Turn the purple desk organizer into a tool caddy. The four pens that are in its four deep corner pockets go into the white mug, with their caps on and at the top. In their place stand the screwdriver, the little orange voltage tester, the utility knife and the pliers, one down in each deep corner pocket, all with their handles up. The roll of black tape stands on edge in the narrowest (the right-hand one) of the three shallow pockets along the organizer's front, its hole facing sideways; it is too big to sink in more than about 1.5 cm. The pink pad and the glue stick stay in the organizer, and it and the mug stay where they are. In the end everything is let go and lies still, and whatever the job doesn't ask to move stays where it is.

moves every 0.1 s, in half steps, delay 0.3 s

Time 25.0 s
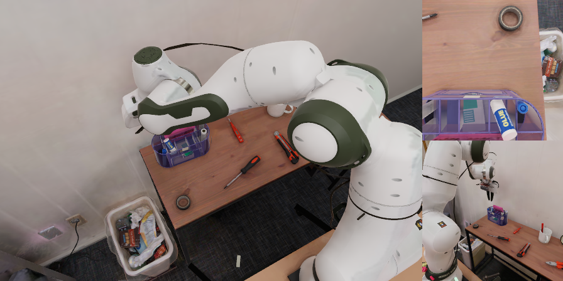C558 R459713386500600500407500463025e554603324

hold
hold
hold
hold
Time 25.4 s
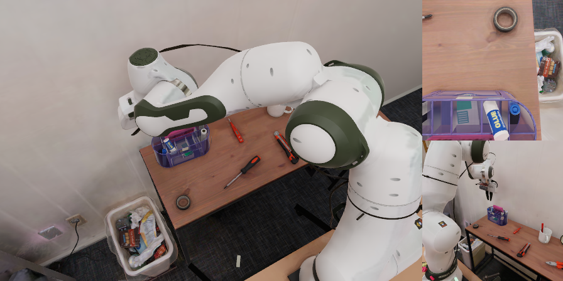C558 R458713385500600500407500463025e553603324

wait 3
R504522495
R506546487
R507562483
R506556487
R504528495
R502524494
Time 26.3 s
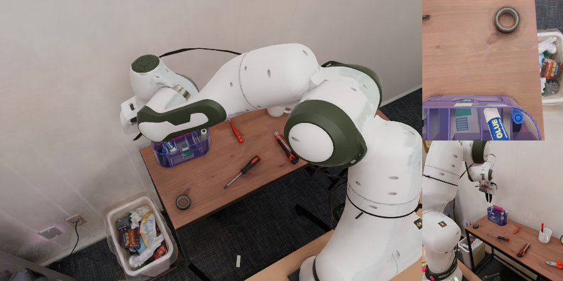C558 R458719383500600500407500463025e553604325

R502528494
R502534494
R500528500
R499516502
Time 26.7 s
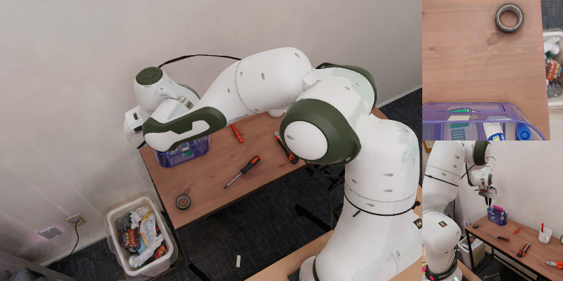C558 R460728381500600500407500463025e552606327

R500514500
R499516498
R500510500
R500510500
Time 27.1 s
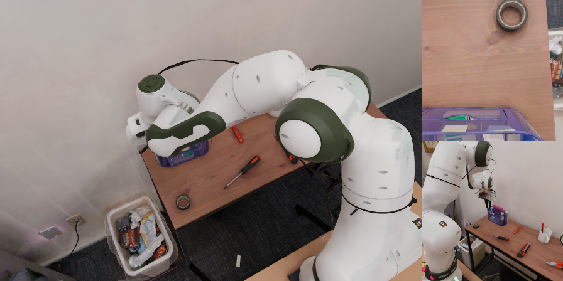C558 R460732381500600500407500463025e551608328

R499512502
R499514502
R499508502500500500474
R499500502500500500474
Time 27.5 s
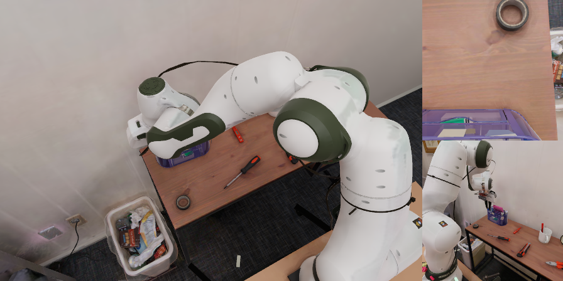C558 R460734381500600500407500463025e550608329

R500498500500500500486
R500500500500500500486
R500500500500500500486
hold
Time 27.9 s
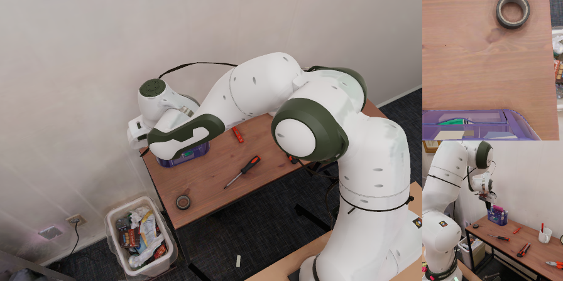C558 R460735381500600500407500463014e550609330

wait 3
R500472500
R500446500
R502412499
R503402497
R502400499
